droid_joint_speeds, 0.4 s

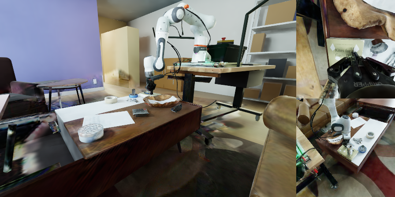R joints -5 70 -7 -107 26 170 44, 451 -151 52, -14 -2 -99, 97 20 -14, 7. Camera 1119 895 330, -50 -83 -26, -86 51 0

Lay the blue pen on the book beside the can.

[0.02, 0.00, -0.02, 0.01, 0.01, -0.02, 0.01, 0.68]
